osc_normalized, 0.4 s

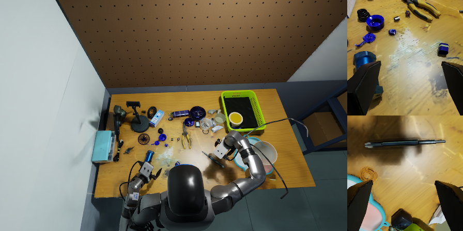R 253 -232 120, -10 9 -99, 71 71 0, 68. L 188 135 103, 68 -54 -49, -61 -80 2, 66. Camera -10 50 1037, 47 -2 -88, -4 -100 1

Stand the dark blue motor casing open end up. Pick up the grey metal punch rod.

[-0.039, 0.035, -0.059, -0.019, -0.028, 0.458, -0.52, 0.016, -0.120, -0.066, -0.003, -0.014, -0.061, -0.45]
